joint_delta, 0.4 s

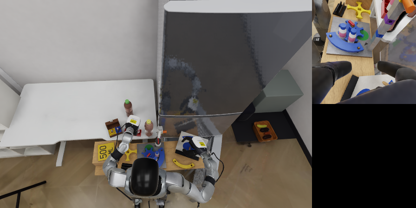R joints 24 -56 -18 17 0 -46 28, 262 -236 127, 13 74 -66, 96 7 27, 43, tips -19 93 191, -20 150 198, -18 100 111, -38 101 108, -57 105 101. L joints -21 29 -25 -17 72 21 -53, 386 98 116, 14 -17 -98, 98 -13 16, 21, tips 10 102 189, 12 139 193, 12 102 112, 31 108 109, 50 113 101. Camera -126 -32 1278, 53 0 -85, 4 -100 2

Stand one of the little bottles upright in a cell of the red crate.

R500500500500500500500506t500500500i500500500l500500500 L503496500528488491522479t500500500i500500500l500500500
